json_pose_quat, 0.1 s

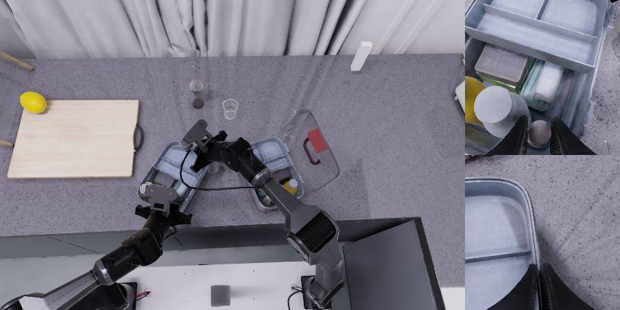R 396 55 92, 36 49 -79, 79 -61 -1, 3. L 235 128 104, 62 -13 -77, -21 -98 -1, 17. Camera -1 0 1013, 38 -5 -92, -4 -100 4
{"right": {"position": [0.396, 0.055, 0.092], "rotation": [0.147, -0.851, -0.416, -0.285], "gripper": 0.003}, "left": {"position": [0.235, 0.128, 0.104], "rotation": [0.033, 0.936, -0.099, 0.337], "gripper": 0.017}}

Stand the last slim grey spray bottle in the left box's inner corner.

{"right": {"position": [0.395, 0.055, 0.090], "rotation": [0.143, -0.851, -0.423, -0.275], "gripper": 0.000}, "left": {"position": [0.234, 0.127, 0.099], "rotation": [0.035, 0.936, -0.100, 0.337], "gripper": 0.000}}
